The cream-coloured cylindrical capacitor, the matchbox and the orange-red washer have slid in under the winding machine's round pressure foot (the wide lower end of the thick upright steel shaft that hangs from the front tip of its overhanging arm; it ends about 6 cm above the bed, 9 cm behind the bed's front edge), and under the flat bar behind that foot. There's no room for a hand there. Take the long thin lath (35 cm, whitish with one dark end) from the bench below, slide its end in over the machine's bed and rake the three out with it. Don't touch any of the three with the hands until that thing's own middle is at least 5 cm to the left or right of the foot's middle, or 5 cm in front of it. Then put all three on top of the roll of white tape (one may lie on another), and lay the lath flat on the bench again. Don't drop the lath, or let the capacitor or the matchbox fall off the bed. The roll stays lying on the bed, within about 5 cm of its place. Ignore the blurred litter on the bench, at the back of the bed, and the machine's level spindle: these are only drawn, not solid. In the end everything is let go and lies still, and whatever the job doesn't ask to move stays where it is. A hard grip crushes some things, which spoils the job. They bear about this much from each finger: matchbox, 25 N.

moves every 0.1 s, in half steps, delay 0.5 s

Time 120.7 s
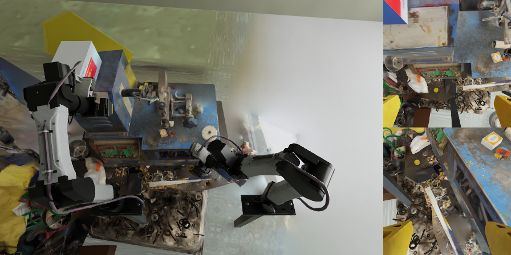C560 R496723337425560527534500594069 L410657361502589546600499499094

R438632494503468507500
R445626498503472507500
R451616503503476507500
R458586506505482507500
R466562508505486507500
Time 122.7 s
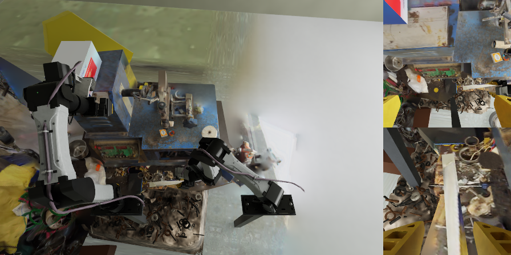C560 R476785333419559496495501600047 L410657361502589546600499499094

R444500504502488502500
R439496500503488505500
R462498497502492502500
R483500495
R497500493
R499502494
R499500494
R499500494
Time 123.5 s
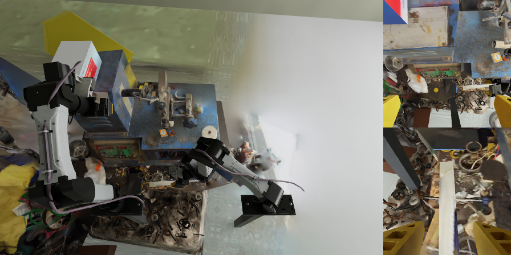C560 R467786335420559492491502600047 L410657361502589546600499499094

R499500494
hold
hold
hold
hold
R518508503502500502500
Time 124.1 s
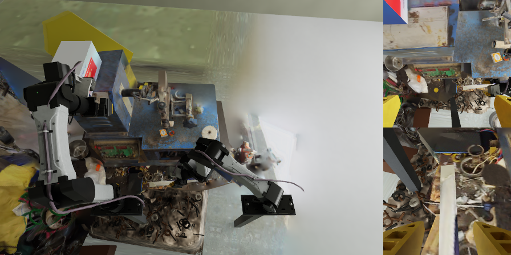C560 R466786334420559491490502599047 L410657361502589546600499499094

R534516504502502502500
R546532503500504500505
R556544507498506498505
R539546510498506498500
R522544510
R504536511
R495524515
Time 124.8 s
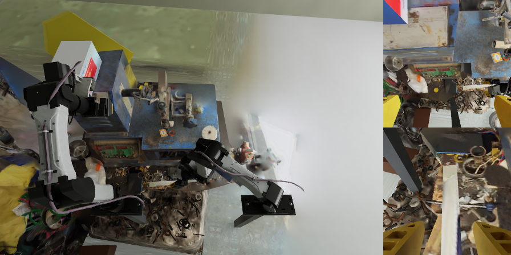C560 R467787333419558490489500599048 L410657361502589546600499499094

R493510517503502505500
R504510513
R508508512
R508508510
R508508510
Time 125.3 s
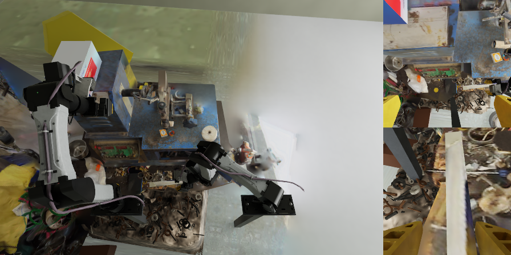C560 R473797333420560490490502599051 L410657361502589546600499499094

R508508510
R508508510500506498460
R508508510500506498460
R507508503498504498469
R506508499498502498475
R506508501498502498475
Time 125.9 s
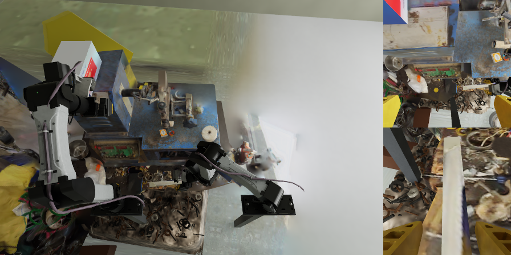C560 R472797333419558490489501599051 L410657361502589546600499499094

R506508501498502498475
R506484499499504496490
R508462500499506496490
R508428500501510494490
R498394508503514496490
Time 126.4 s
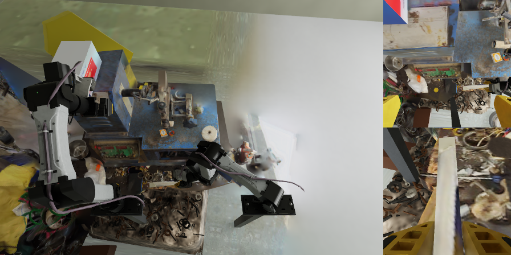C560 R472797334419557491490501599026 L410657361502589546600499499094

R484356517506518501490
R471324523509520508490
R466308518508520512490
R471308513506522511490
R476314508504524509490
R477316506504524509490
R472312507508526512490
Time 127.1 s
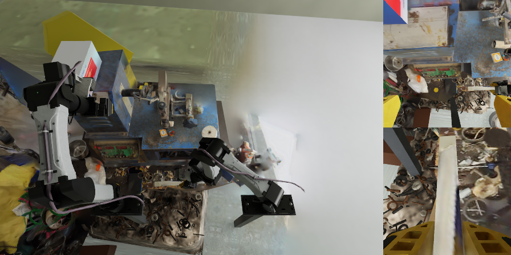C560 R480787333424565496498504600026 L410657361502589546600499499094

R470308508510528512490
R475304526514542513490
R480302543520556514490
R493320537521574520490
R499332526521586527490
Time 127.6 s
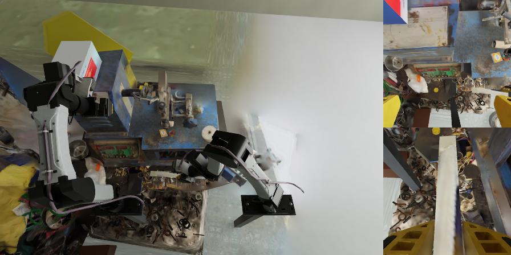C560 R479756333426567506511503599026 L410657361502589546600499499094

R515372507517592528490
R530406502515598529490
R539428499512600531490
R542434496512600533490
R526430493511596539490
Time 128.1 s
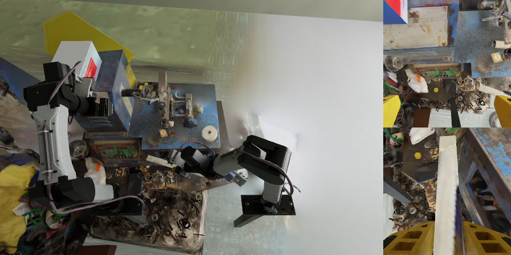C560 R478728334433568531537495593026 L410657361502589546600499499094

R511434486510592543490
R502454492509582540490
R495468495509574538490
R488480510511560537490
R482490517512546535490
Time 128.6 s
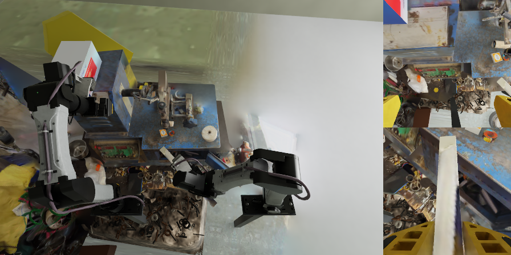C560 R486723328460566564577487562026 L410657361502589546600499499094

R483482515512530531490
R486472511512518523490
R484462507513510519490
R482460507511506516490
R486462508511504514490
